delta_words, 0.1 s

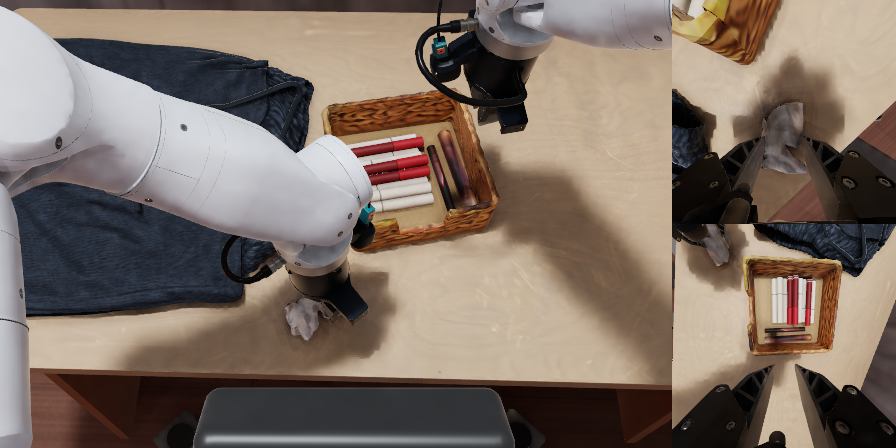R 155 666 513, -3 99 13, -18 -14 97, 21. L -30 828 344, 1 100 0, 64 0 -77, 38. Camera 851, -1 88 48, 100 1 0

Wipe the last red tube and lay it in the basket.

R right 0 tipaway 0 close 1 L right 0 close 38
